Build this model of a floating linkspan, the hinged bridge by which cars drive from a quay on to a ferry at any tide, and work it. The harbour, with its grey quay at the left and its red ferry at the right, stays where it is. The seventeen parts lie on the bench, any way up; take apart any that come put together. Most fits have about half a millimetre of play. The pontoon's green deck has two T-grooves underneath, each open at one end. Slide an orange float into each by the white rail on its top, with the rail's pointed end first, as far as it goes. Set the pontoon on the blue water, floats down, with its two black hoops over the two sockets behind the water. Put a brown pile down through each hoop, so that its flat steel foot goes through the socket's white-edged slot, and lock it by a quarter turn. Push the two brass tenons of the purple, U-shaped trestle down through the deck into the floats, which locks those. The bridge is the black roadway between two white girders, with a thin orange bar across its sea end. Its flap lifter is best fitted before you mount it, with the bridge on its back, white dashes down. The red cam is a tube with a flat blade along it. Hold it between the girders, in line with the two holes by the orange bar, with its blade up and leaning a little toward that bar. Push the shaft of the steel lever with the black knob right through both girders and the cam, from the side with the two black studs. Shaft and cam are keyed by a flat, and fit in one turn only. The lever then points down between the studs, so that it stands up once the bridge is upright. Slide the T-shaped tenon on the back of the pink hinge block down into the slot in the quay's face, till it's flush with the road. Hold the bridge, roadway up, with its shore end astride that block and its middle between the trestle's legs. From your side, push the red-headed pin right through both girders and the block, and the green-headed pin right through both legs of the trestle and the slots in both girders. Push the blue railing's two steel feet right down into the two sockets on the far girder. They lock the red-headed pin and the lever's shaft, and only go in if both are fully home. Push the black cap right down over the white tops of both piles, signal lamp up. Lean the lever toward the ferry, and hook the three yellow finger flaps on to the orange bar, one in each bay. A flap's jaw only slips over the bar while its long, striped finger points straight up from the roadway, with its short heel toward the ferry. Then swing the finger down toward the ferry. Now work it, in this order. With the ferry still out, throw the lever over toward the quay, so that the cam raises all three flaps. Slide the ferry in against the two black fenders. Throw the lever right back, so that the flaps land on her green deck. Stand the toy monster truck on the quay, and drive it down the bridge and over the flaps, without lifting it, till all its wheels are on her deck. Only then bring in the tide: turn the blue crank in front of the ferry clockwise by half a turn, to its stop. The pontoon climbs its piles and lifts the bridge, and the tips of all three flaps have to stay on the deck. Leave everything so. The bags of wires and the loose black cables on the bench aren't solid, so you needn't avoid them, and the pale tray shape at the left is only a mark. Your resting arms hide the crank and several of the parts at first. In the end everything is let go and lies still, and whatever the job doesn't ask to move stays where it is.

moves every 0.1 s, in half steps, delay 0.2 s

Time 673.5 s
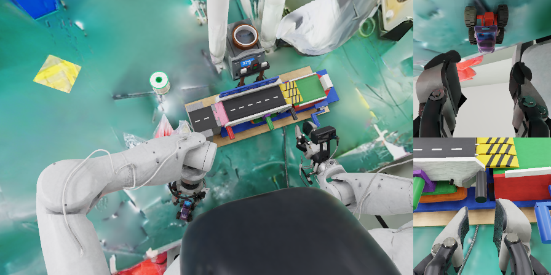C577 R581736315467526591594512531026e642651247 L485741251485586451595500470047e433645256

hold
hold
hold
hold
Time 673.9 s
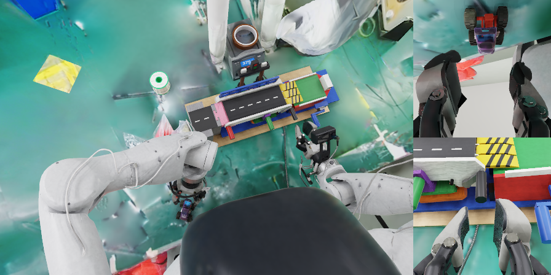C577 R581736315467526591594512531026e642651247 L486741251484586451595500470047e433645256

hold
L495518486502498499500
L492536475507496498500
L490540470
L493536473e501510498
L493534479e506506502
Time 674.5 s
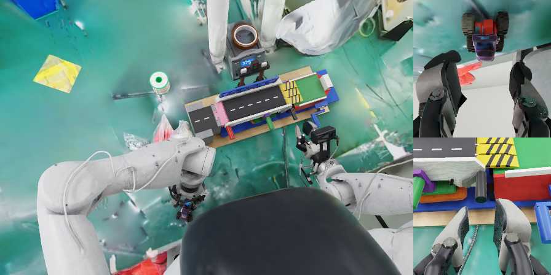C577 R582736315467526591594512531026e642651247 L485747247486587453596499471047e432647255

L492532483
L495524488
L497518489
L499510498
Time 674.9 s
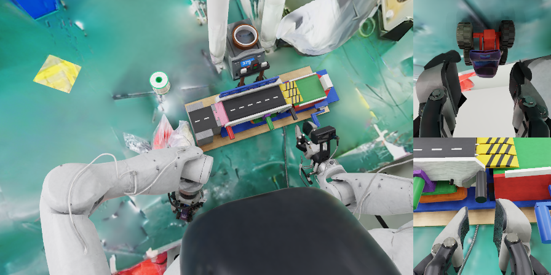C577 R582736315467526591594512531026e642651247 L484752244486587453596500471047e432649255

L498504499
L499502502500498500460
L499502502500498500460
L499502504502500501466
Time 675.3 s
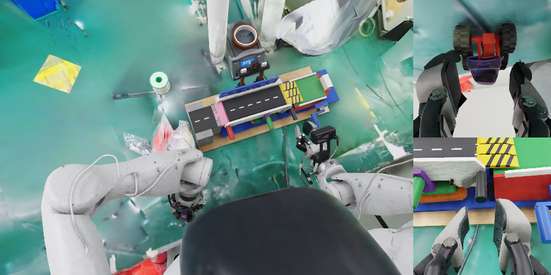C577 R582736315467526591594512531026e642651247 L483754242486587452596499471035e432651254

L499500504502500501473
L499500504502500501473
L499500502502500501473
L499484502
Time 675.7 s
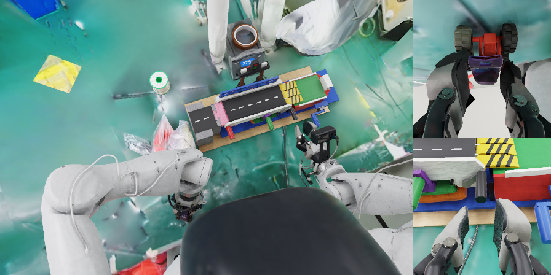C577 R581736315467526591594512531026e642651247 L484754242486587452596499472028e432650254

L499470502
L502460501
L502458499
L502474499e500474506
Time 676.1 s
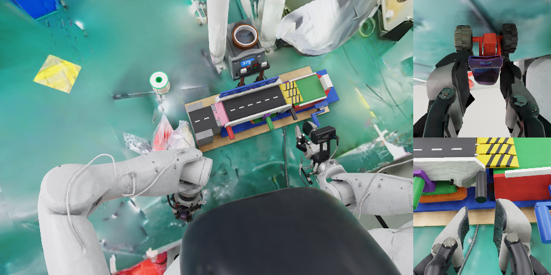C577 R581736315467526591594512531026e642651247 L483751243486587453596500471028e431649254

L502490501e505484505
L500498500
hold
hold
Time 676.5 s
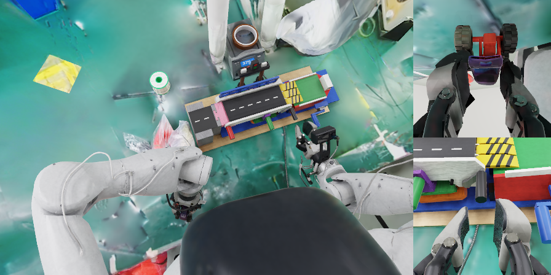C577 R581736315467526591594512531026e642651247 L483747243486587453596500472028e430645255

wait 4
L511490499498484499490
L523480500497468497490
L527478507499460496490
L525482509499460496490
L521484508499462498490
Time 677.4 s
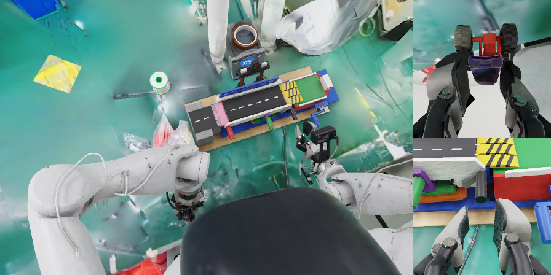C577 R581736315467526591594512531026e642651247 L486744243494587450599499486028e427646253

L520482510497460497490e473496484
L524478517497460495490e486470498
L517478529501462498490
L516478533500464500490
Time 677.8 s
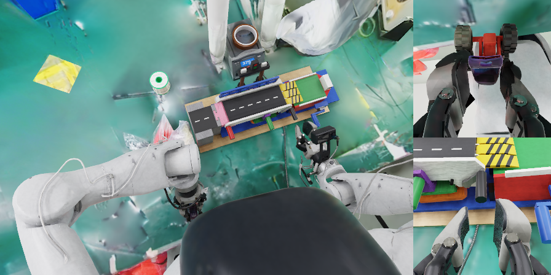C577 R581736315467526591594512531026e642651247 L492739245513585449598496519028e421646249

L516478533498462499490e488470497
L511480534500462500490
L507484535500462500490
L511482534499462498490
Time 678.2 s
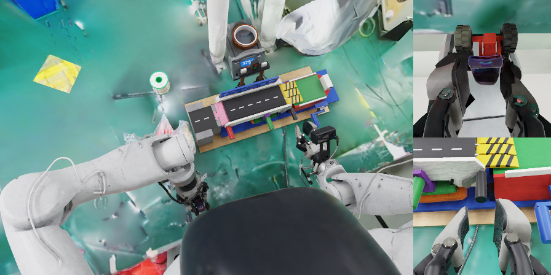C577 R581736315467526591594512531026e642651247 L496735252527585454589496545028e418642248

L513482537499462498490
L514478547499462498490e489482493
L516474556499462498490e498470501
L509478565500462500490
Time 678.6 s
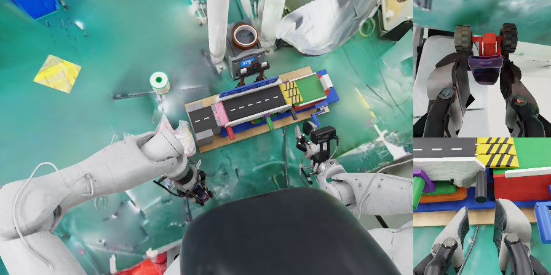C577 R581736315467526591594512531026e642651247 L499731258542582462573495569028e414640246

L506482560500462500490
L505482557499460498490
L506480555499460498490e499466502
L505482564501462498490e505464505
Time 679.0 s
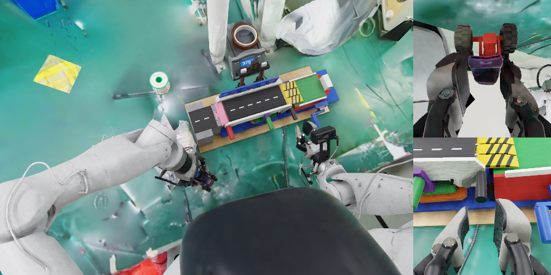C577 R581736315467526591594512531026e642651247 L501727269550582472554496584028e414637245

L500484566500464500490
L503482571498466499490
L503480573500470500490
L505480566502476499490
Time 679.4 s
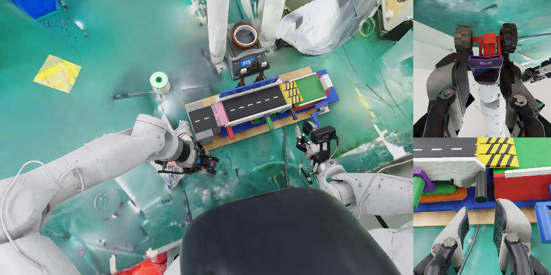C577 R581736315467526591594512531026e642651247 L503723283558580487525497597028e414632246

L503482563501472498490
L504482569499464498490
L501488548500478500490
L502488546500478500490
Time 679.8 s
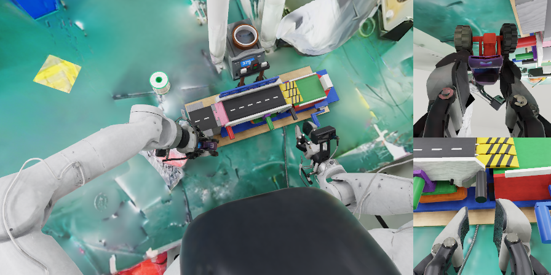C577 R581736315467526591594512531026e642651247 L504720297560580500503498600028e416631247

L504484561499468498490
L504486547501478498490e498520499
L502488540501486498490e498528499
L503490540499484498490
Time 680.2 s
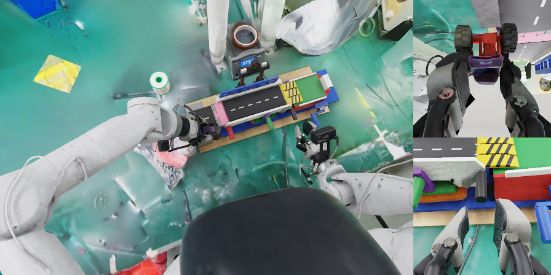C577 R581736315467526591594512531026e642651247 L504717307560580510486497599028e417632248

L500490546499482498490
L503490536501486498490
L500494529500490500490e501532498
L501496519e497538495
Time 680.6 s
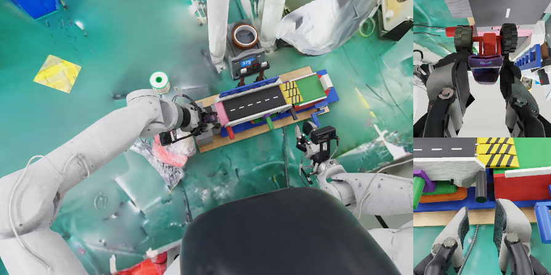C577 R581736315467526591594512531026e642651247 L504716314559579516475499597028e418636249

L505502512499496496490
L501508511
L499510510500496500490
L500508508e501530496
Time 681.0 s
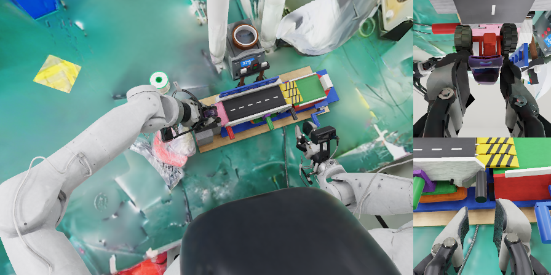C577 R581736315467526591594512531026e642651247 L504716317559579518472499596028e418640248

L500508508500496500490e500536494
L502508507
L500506506
L501502504
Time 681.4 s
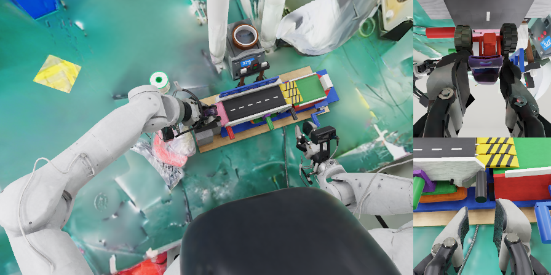C577 R581736315467526591594512531026e642651247 L504718319558579519470499595028e419644248

Le499512498
Le499510496
hold
hold
